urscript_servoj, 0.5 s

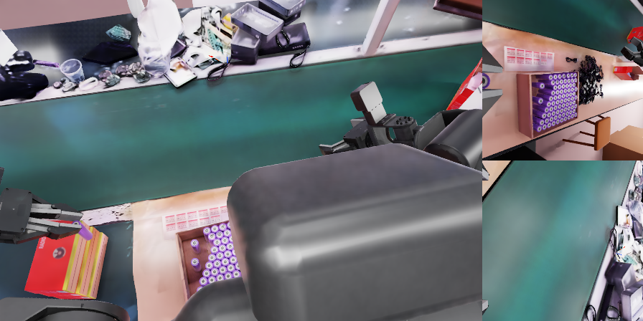R joints 2 -46 5 -127 -48 61 0, 433 -227 153, 61 36 -71, 51 -86 -1, 107. L joints 21 112 -29 -96 59 -43 -56, 284 355 234, -6 -79 -61, -100 3 6, 18. Camera 16 78 852, 48 -9 -87, -18 -98 0
servoj([0.0389, -0.7972, 0.0805, -2.2212, -0.8307, 1.0667, -0.0035]) # right
rq_move(0) # right
servoj([0.3752, 1.9590, -0.5102, -1.6767, 1.0289, -0.7465, -0.9784]) # left
rq_move(212) # left

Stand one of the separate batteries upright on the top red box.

servoj([0.2946, 1.6001, -0.2895, -1.3636, 0.9120, -0.6441, -1.3088]) # left
rq_move(229) # left
